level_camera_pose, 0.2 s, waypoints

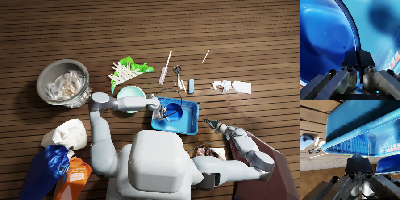R 467 1327 348, -61 56 57, -72 -9 -68, 0. L 130 1303 391, 35 94 5, -93 35 -12, 3. Camera 1502, 1 93 37, 100 -1 0
R617832337439556557428491432000 L533826348535594505407535488003

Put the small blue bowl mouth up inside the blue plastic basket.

R617832337440556556428491432000 L535827348534594505407534486000
